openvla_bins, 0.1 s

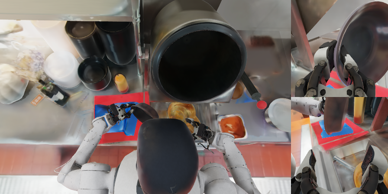R 216 172 1065, -92 -33 20, 38 -86 34, 97. L -66 55 1105, 85 -51 -13, 47 85 -25, 6. Camera 1256, 1 -33 -94

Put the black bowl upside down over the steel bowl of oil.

128 126 127 129 127 130 205 141 128 127 135 131 131 0
